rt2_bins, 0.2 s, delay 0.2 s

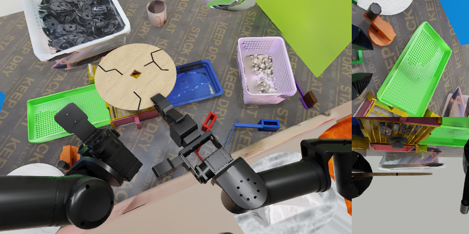R 495 -42 145, 96 29 0, 0 0 100, 5. L 457 160 94, 55 32 -77, 50 -86 0, 37. Camera 169 21 705, 41 -15 -90, -34 -94 0

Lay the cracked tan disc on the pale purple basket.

0 120 87 130 128 127 146 255 132 104 127 125 134 101 168
